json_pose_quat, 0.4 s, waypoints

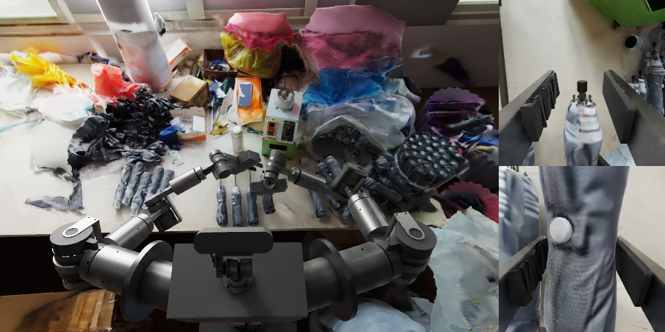R 428 -104 78, 21 2 -98, 12 -99 0, 50. L 557 -62 112, 22 -61 -76, 9 -76 64, 36. Camera -181 -44 1422, 50 2 -87, -1 -100 -2
{"right": {"position": [0.428, -0.104, 0.078], "rotation": [0.006, -0.992, -0.062, -0.106], "gripper": 0.050}, "left": {"position": [0.557, -0.062, 0.112], "rotation": [0.335, 0.934, 0.081, 0.090], "gripper": 0.036}}

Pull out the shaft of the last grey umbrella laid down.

{"right": {"position": [0.428, -0.103, 0.079], "rotation": [0.006, -0.992, -0.063, -0.106], "gripper": 0.008}, "left": {"position": [0.556, -0.077, 0.096], "rotation": [0.334, 0.935, 0.080, 0.090]}}
